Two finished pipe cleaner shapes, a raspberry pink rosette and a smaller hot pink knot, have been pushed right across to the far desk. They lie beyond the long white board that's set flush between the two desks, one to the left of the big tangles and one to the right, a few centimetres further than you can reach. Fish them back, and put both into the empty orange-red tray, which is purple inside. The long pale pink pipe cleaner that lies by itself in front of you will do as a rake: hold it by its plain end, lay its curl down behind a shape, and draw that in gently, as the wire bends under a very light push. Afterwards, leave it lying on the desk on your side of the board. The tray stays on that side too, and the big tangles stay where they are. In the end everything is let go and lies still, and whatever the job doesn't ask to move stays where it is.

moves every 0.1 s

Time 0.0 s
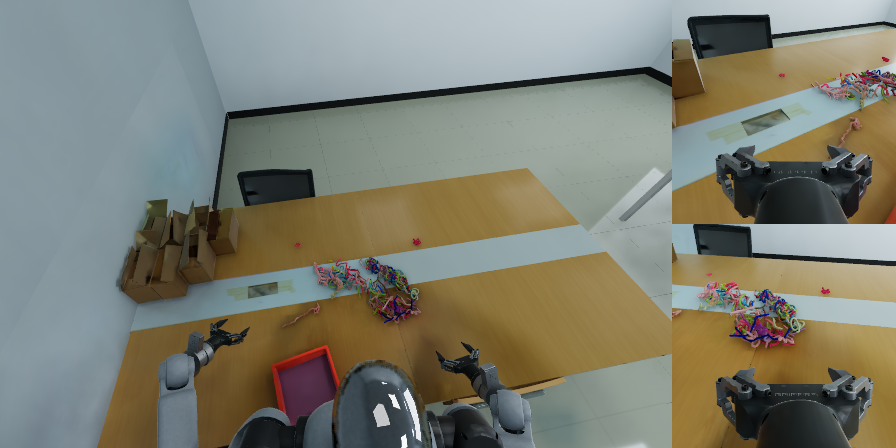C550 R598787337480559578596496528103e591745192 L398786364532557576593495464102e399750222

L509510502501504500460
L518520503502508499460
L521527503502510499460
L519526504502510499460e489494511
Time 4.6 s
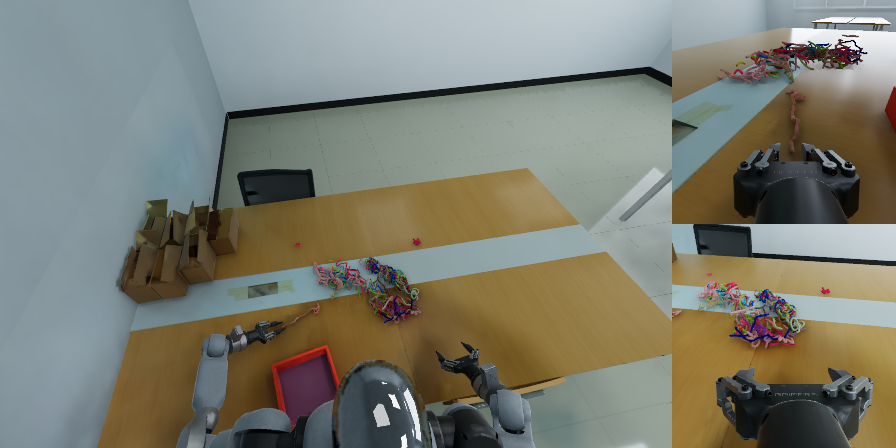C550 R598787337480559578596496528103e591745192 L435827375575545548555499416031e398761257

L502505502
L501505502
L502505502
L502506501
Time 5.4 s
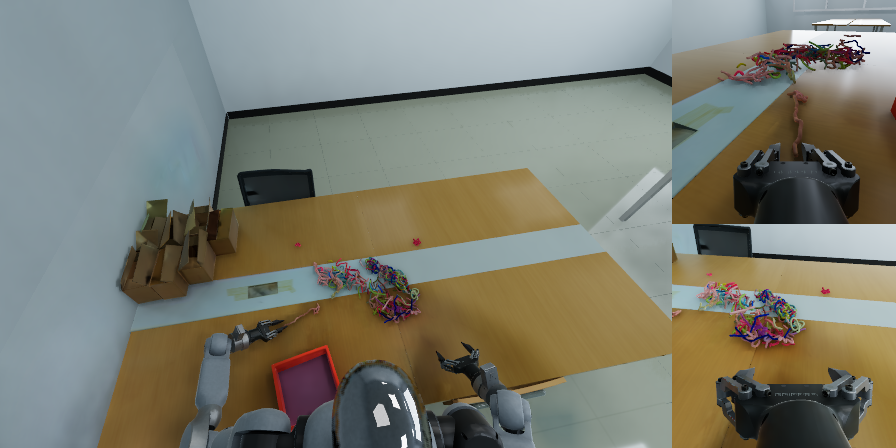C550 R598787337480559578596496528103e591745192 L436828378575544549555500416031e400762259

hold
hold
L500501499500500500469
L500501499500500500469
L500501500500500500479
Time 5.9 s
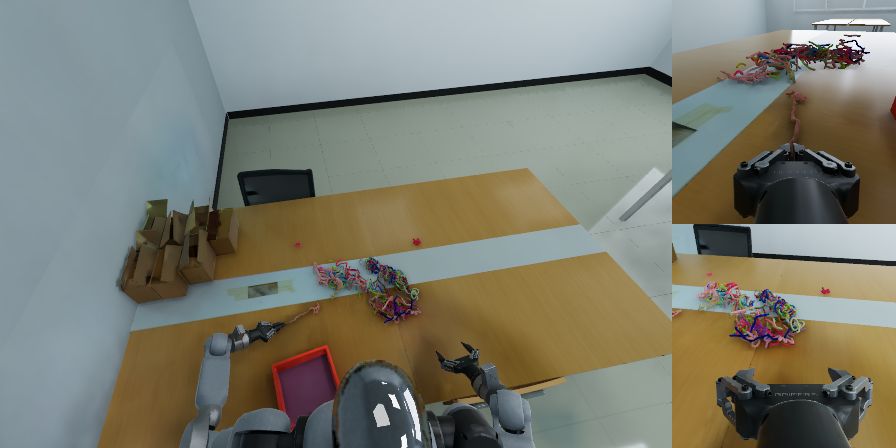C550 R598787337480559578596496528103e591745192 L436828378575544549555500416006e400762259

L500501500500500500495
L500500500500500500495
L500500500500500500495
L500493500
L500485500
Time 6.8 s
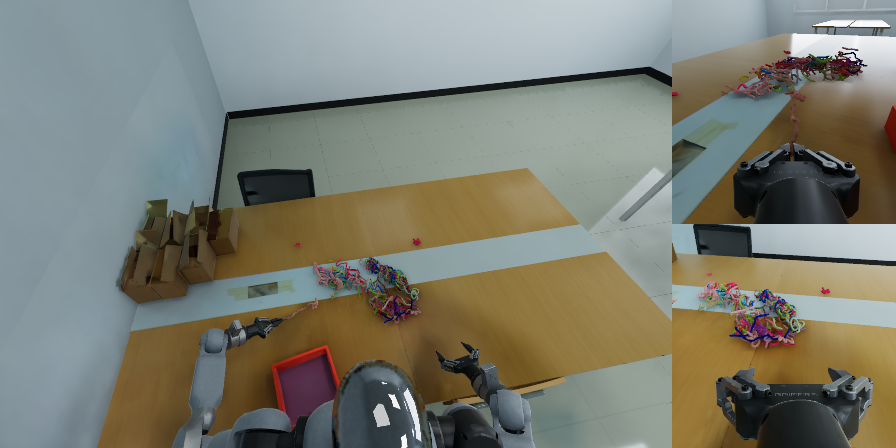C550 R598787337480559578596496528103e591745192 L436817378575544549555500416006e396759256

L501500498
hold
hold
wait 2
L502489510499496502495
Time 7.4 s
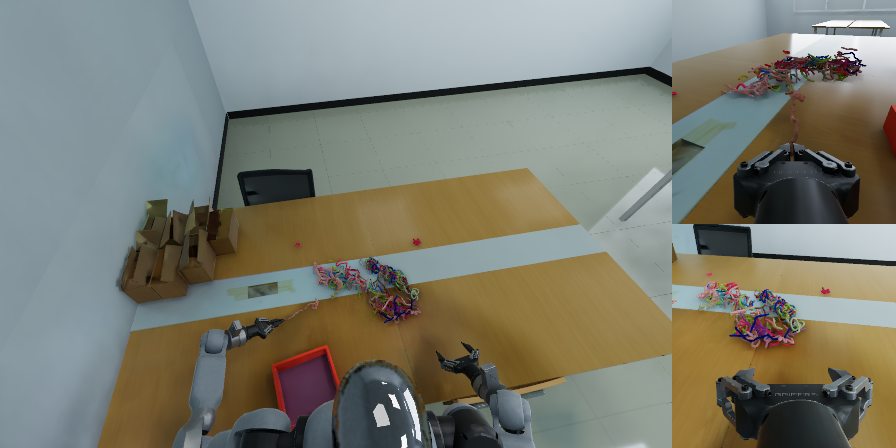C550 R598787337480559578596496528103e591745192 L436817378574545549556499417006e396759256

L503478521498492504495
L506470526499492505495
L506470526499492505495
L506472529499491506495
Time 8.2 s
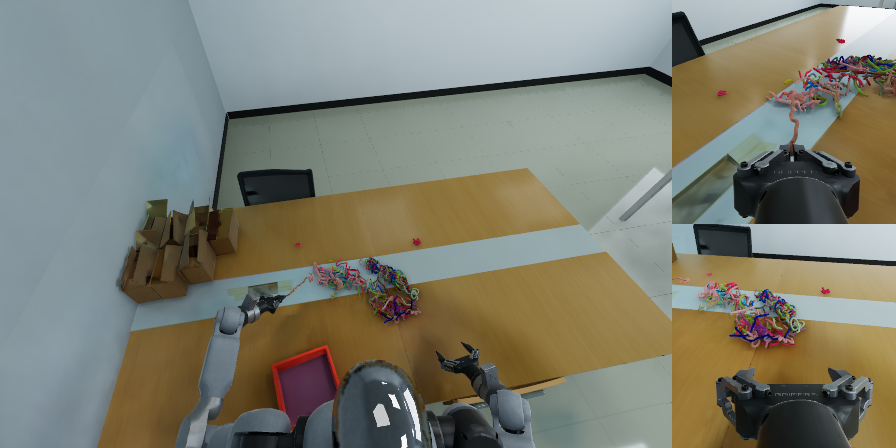C550 R598787337480559578596496528103e591745192 L438801401549560563577503437005e396758264

L509485536498488506495
L509490536498488506495
L508491537498488507495e451432546
L501497534496488510495e455421555
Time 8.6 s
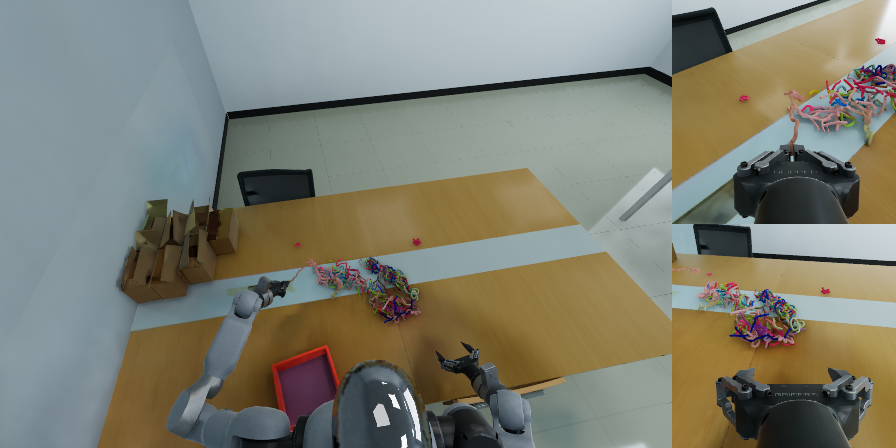C550 R598787337480559578596496528103e591745192 L442797414535564568586506449005e391750276

L500501534495487510496e478433560
L500501536496487510496e498448560
L500498538497488510496
L502499537497488509496
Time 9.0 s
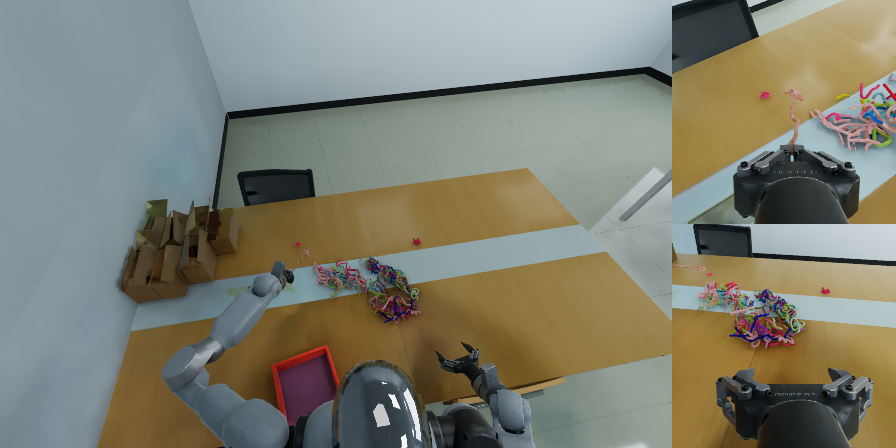C550 R598787337480559578596496528103e591745192 L443797430512572568593515467005e389728302

L502499537497488508496
L501499538498488508496
L500500539498488508496
L498500524498493505496e523481528
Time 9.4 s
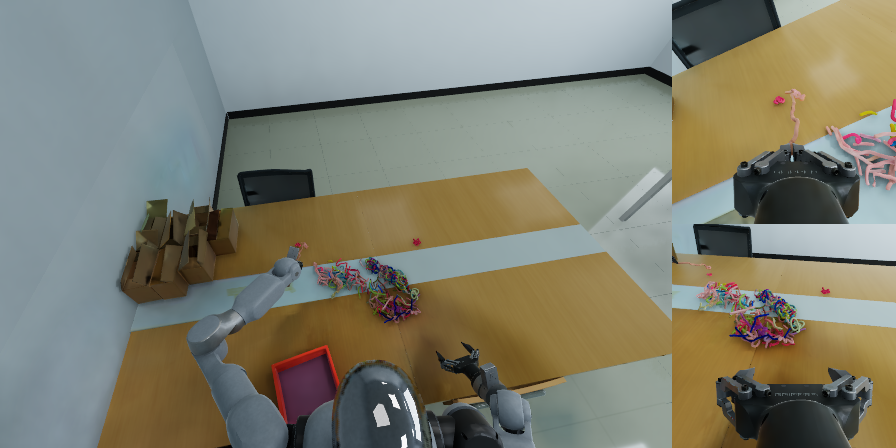C550 R598787337480559578596496528103e591745192 L446798442497575566596522480005e400721319

L496500521499494504496e521486522
L493502523499493504496
L503503523499494503496
L497501514500496502496
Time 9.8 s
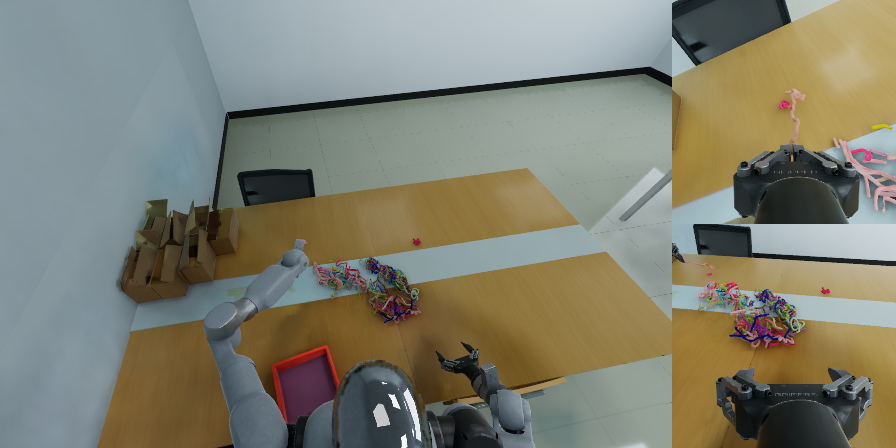C550 R598787337480559578596496528103e591745192 L446799451488577563596525487005e410718329

L495500512500496502496e514486513
L497500513499496502496e517482515
L499497515500497503496
L496499511500497502496
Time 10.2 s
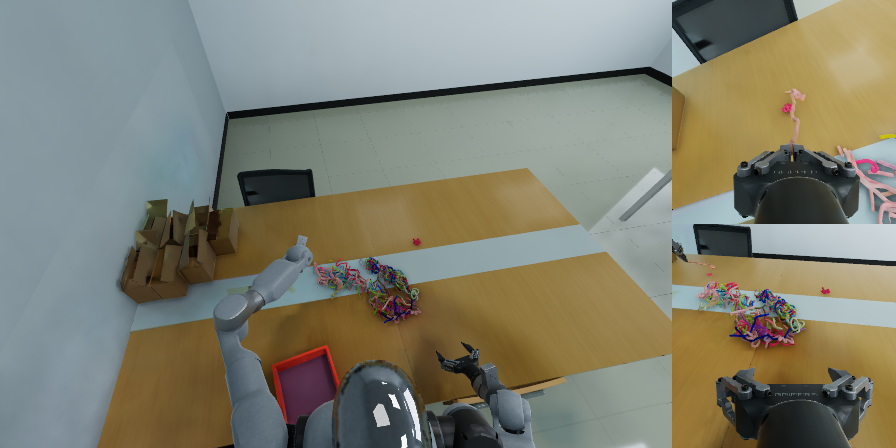C550 R598787337480559578596496528103e591745192 L446800455484577562596527491005e416714333

L496501508
L498501508500498502496e514487509
L498501508500498502496e516484510
L498497511500498502496
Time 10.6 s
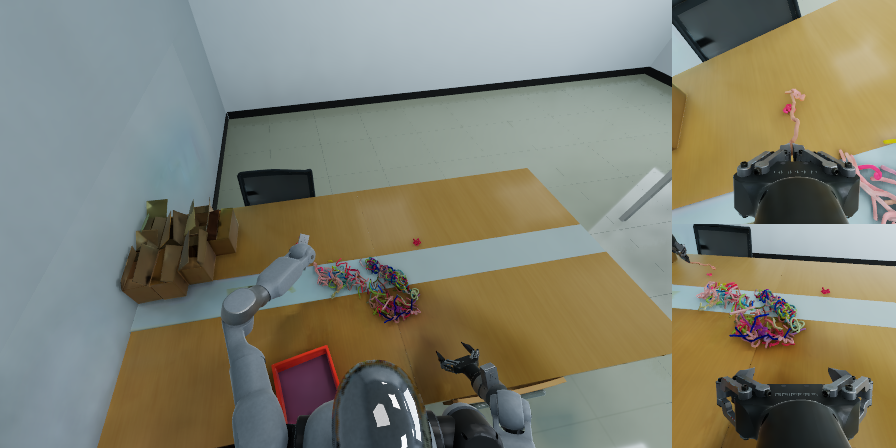C550 R598787337480559578596496528103e591745192 L447801457481577560596529493005e421711337

L496498507
L497498503
L498498501e501494502
L498498501e501494502
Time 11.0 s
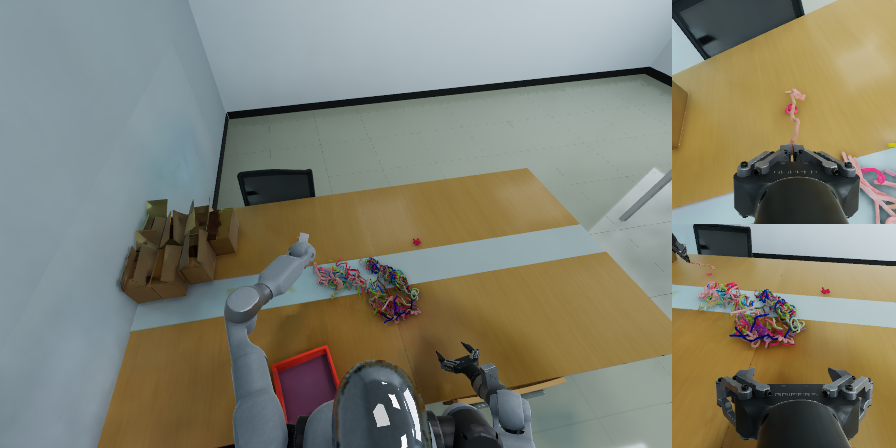C550 R598787337480559578596496528103e591745192 L446802458480578560596529494005e423710338

L499496502
L500497502
hold
hold
hold
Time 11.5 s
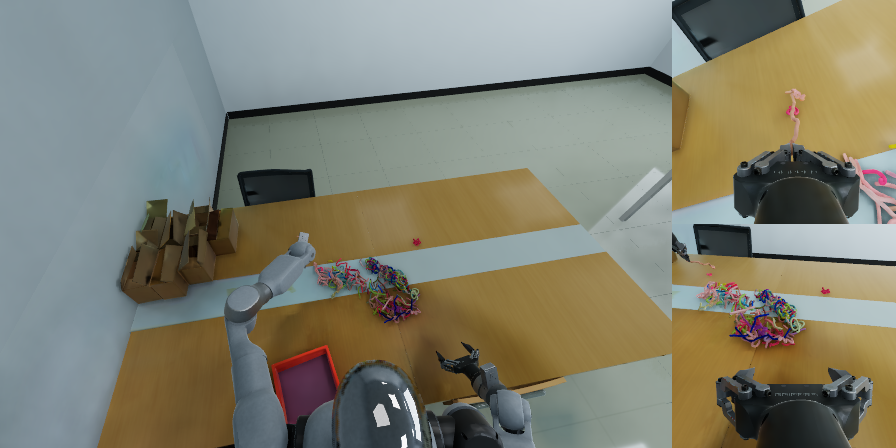C550 R598787337480559578596496528103e591745192 L446801459480577560595529494005e423710338

hold
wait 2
L499507505499500501496
L498514509498501502496
L496518505
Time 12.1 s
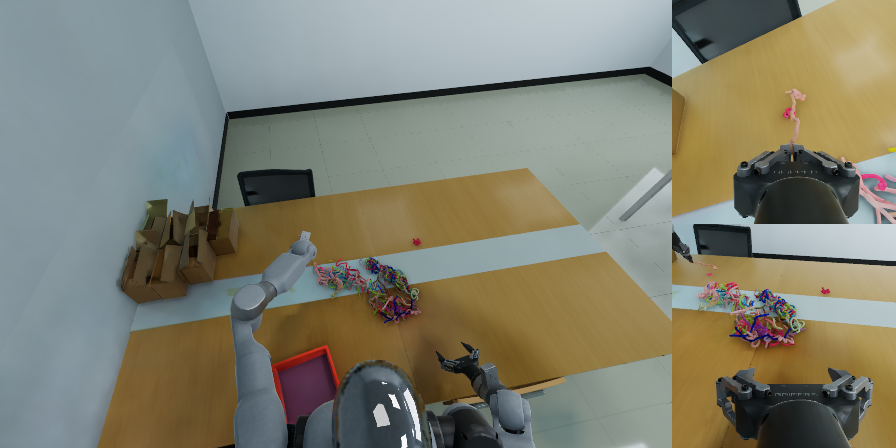C550 R598787337480559578596496528103e591745192 L447803461480578560595530493005e428710339

L492519501
L494516498e508500502
L498515497e506497502
L496508493
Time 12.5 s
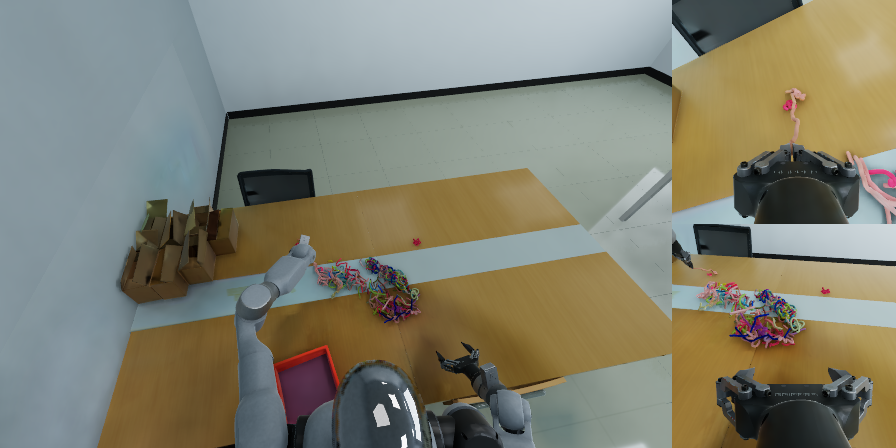C550 R598787337480559578596496528103e591745192 L445810460479578559595531493004e429711340

L497504489
L497503486
L500503485
L500502485e488489497
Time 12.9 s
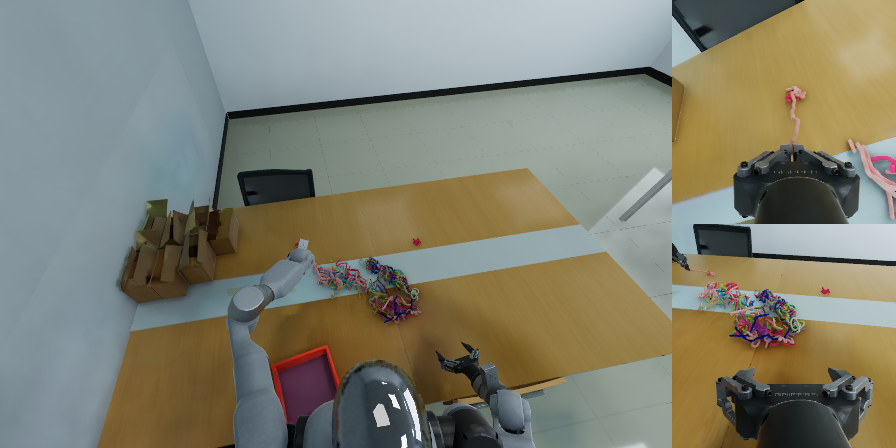C550 R598787337480559578596496528103e591745192 L443811455479578559595531494004e424710338

L500501485e489487498
L498501485
L497503484
L498503484
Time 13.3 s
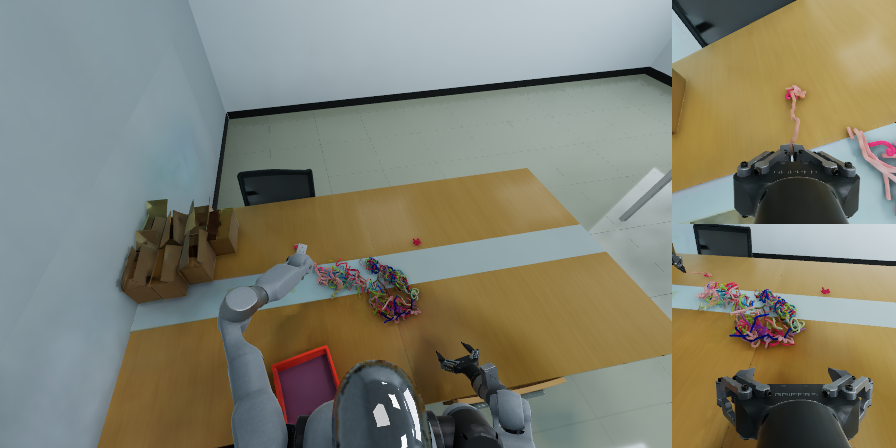C550 R598787337480559578596496528103e591745192 L442811450479578559595531493004e419707336

L499502485
L499502485
L498502484e491490497
L498502484e492489497
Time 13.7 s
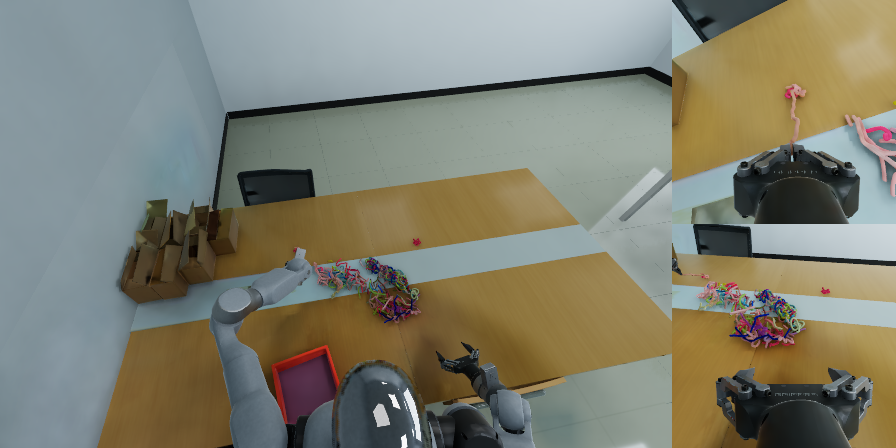C550 R598787337480559578596496528103e591745192 L441812444479578559595530494004e415705334

L498501485
L497503484
L498502484
L498502485
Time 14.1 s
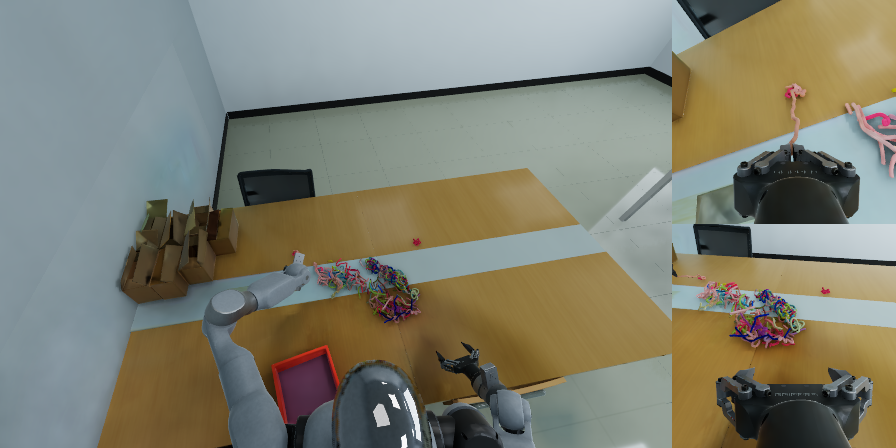C550 R598787337480559578596496528103e591745192 L440812438479578559595531493004e411703332

L498502485
L497502484
L497502484
L499502485
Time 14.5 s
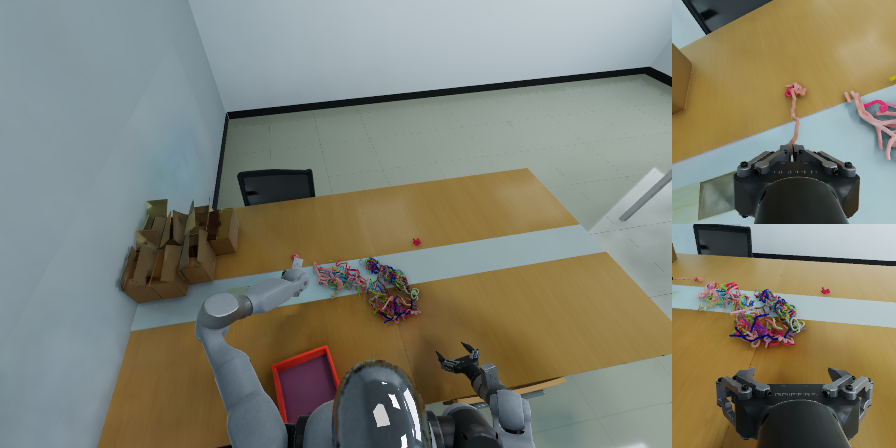C550 R598787337480559578596496528103e591745192 L439813432479578559595531493004e407702330

L498502485e493495496
L498501485
L497501484
L500496495
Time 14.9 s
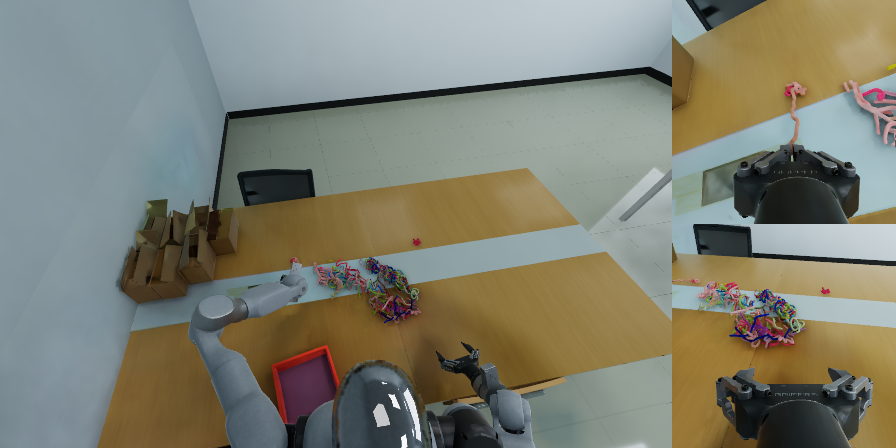C550 R598787337480559578596496528103e591745192 L438813427479578559595531493004e404700328

L503490507
L503476510
L501466505
L500477501
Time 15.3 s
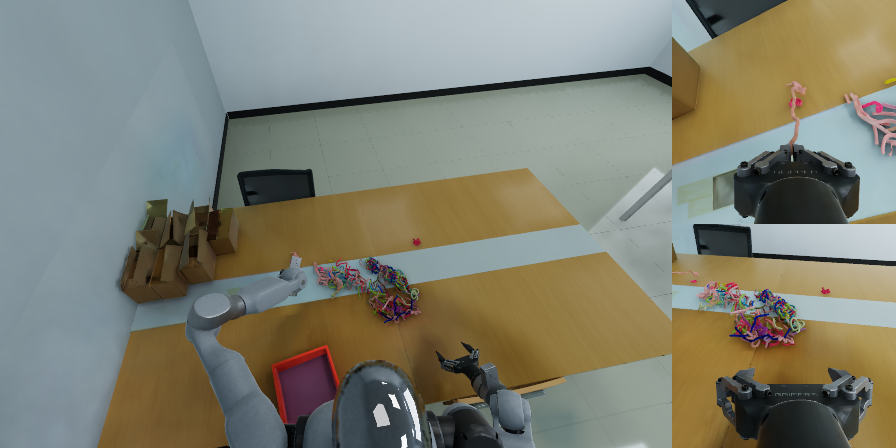C550 R598787337480559578596496528103e591745192 L438804430479578559595531493004e404696328

L502493500
L501503497
L500503497
L500503498
L500503498
L500502498
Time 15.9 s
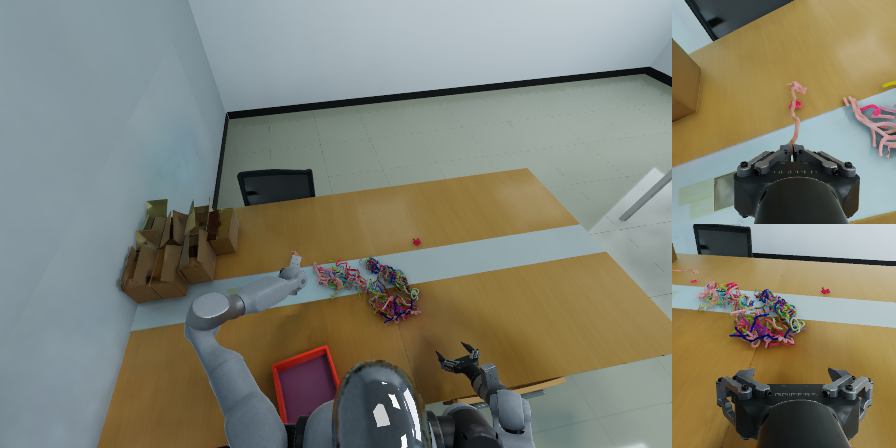C550 R598787337480559578596496528103e591745192 L439803430479578559595531493004e403696327

hold
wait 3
L509504491504494498496
L519507483508487496496
L526517477509486494496
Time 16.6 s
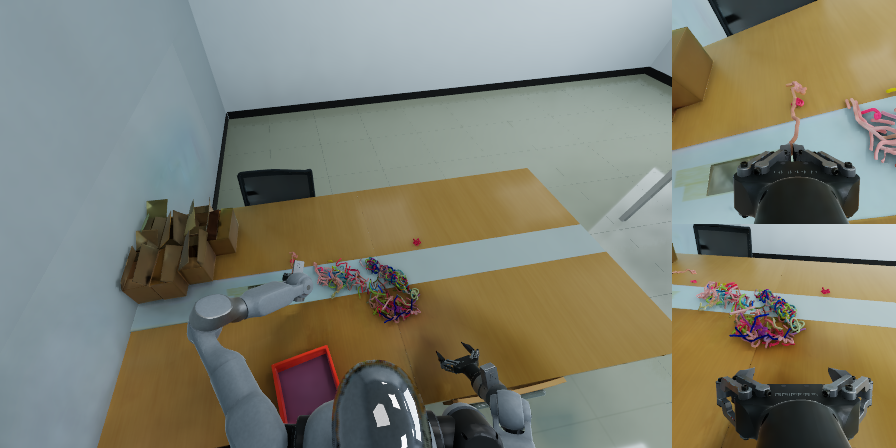C550 R598787337480559578596496528103e591745192 L440804427474575561596529505004e404699328

L525520481510486494496
L519524483510485494496
L520525484510485494496e517537504
L517523486510486495496e517536503
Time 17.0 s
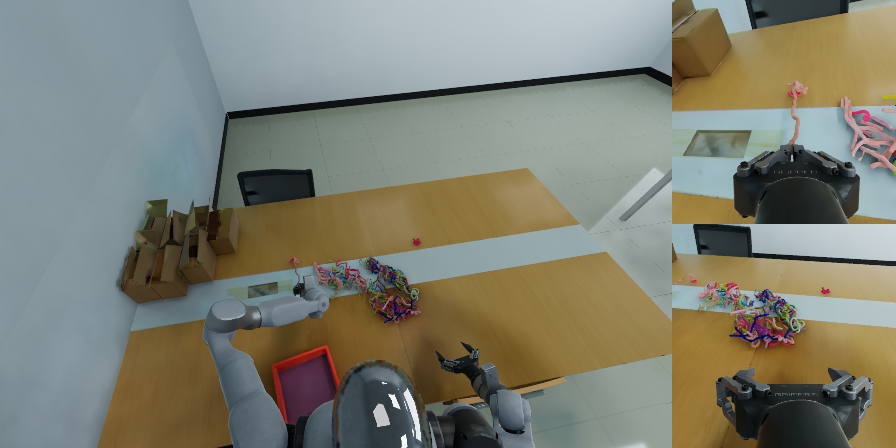C550 R598787337480559578596496528103e591745192 L450814419465566566593518532004e410712330

L514521488508488495496
L511516491507490496496
L505507497504495498496
L504507498503497499496
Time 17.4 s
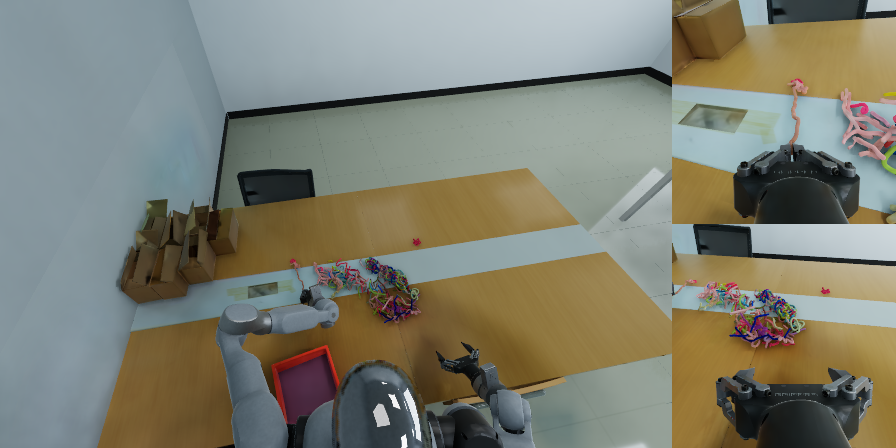C550 R598787337480559578596496528103e591745192 L454820416460563567589511543004e416720332

L503506499503496499496
L506509496503496498496
L504506498503496498496
L502505499502497499496
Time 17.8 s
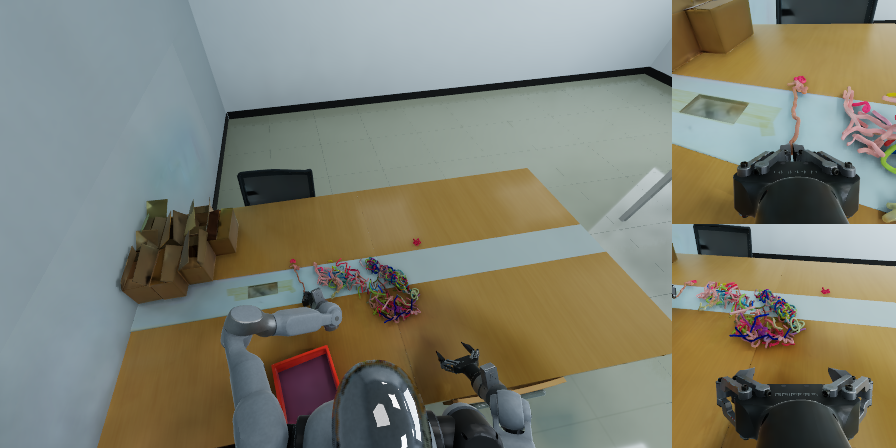C550 R598787337480559578596496528103e591745192 L455823414458561567587508548004e419724332

L504504499502497499496e510502504
L503504499503497499496e510502504
L503504499503497500496
hold
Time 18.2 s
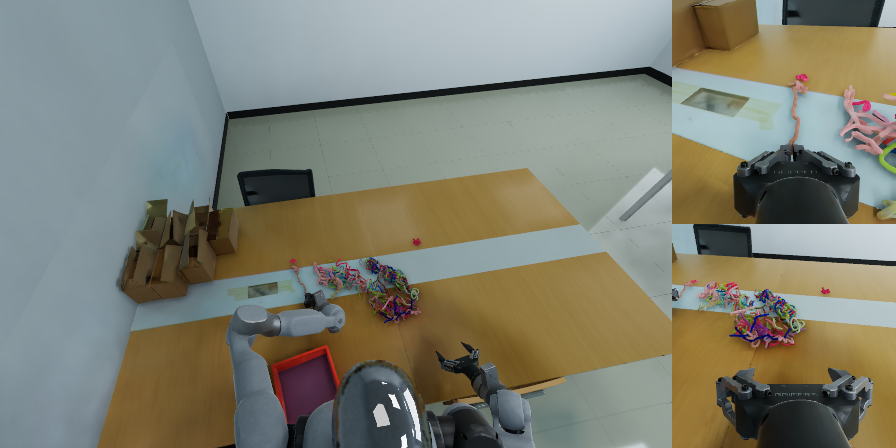C550 R598787337480559578596496528103e591745192 L457825413456560567585505552004e422725333

hold
L499499502
L499499502
hold
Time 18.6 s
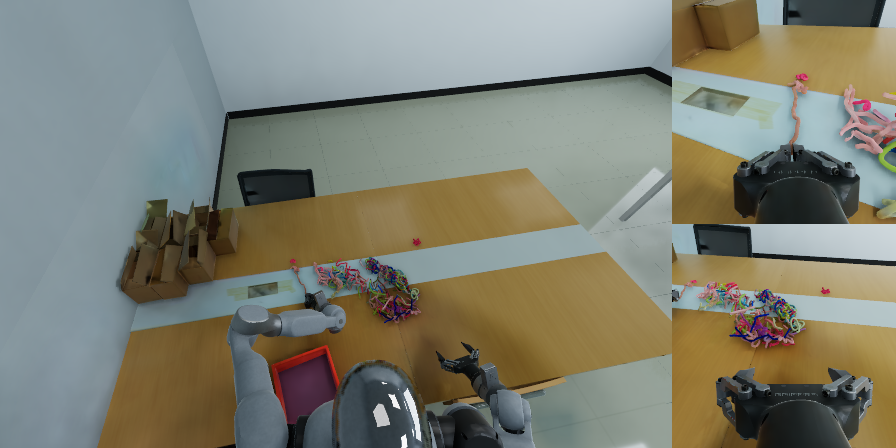C550 R598787337480559578596496528103e591745192 L457825413455559567585505552004e423725333

hold
hold
L500499501500500500521
L500499500500500500521
L500496500500500500518
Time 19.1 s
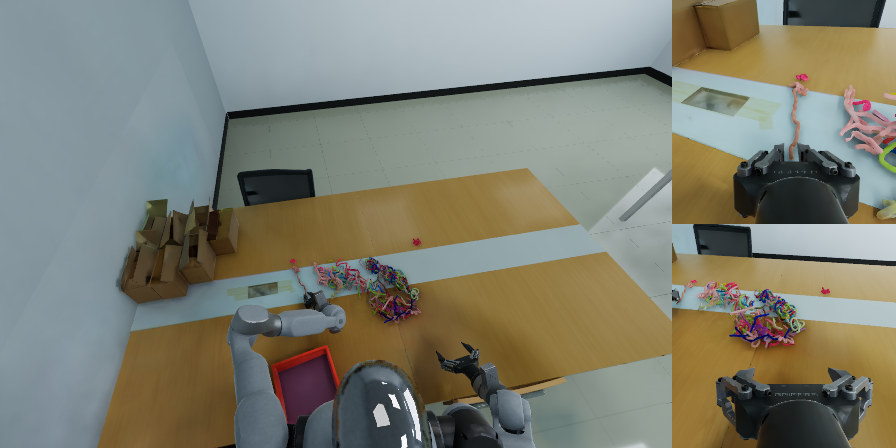C550 R598787337480559578596496528103e591745192 L457825413455559567585505552021e423725333

L500494500500500500506
L500483501
L501475501
L497474513501504499530
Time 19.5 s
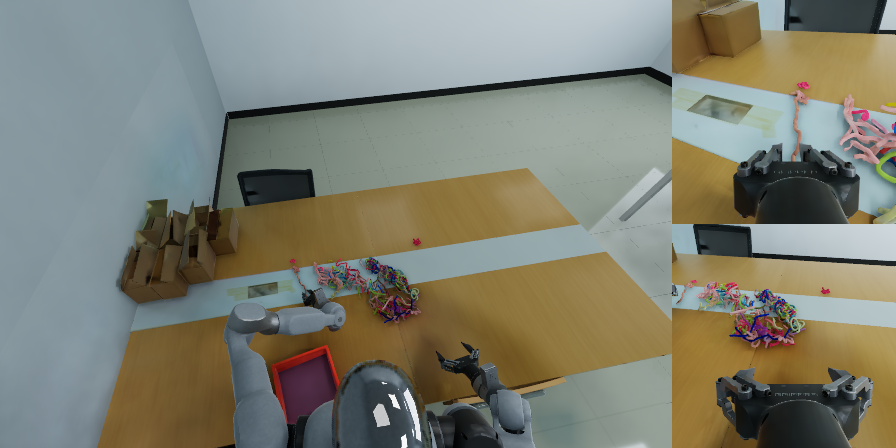C550 R598787337480559578596496528103e591745192 L456819414456559568586505551028e420722333

L493479523502507499530
L485486529504507500521
L488491531505509500506
L485499531504509500500
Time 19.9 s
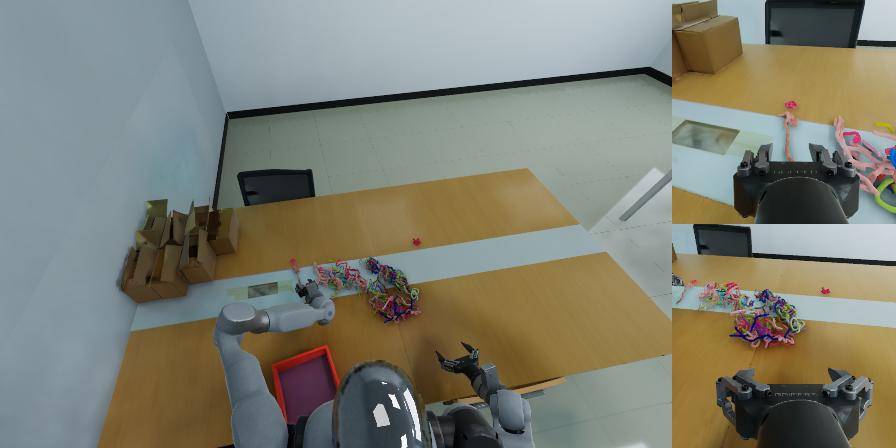C550 R598787337480559578596496528103e591745192 L453814424464556575591502542053e415718331

L483502533504509500500
L483505533505509501500
L482509531505509501500e491512491
L482512529504509501500e492514491
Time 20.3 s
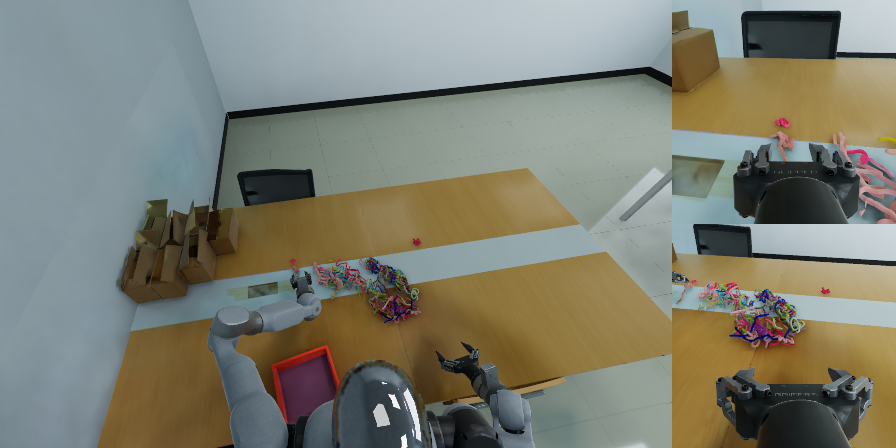C550 R598787337480559578596496528103e591745192 L447816439477550584596500527053e411720328

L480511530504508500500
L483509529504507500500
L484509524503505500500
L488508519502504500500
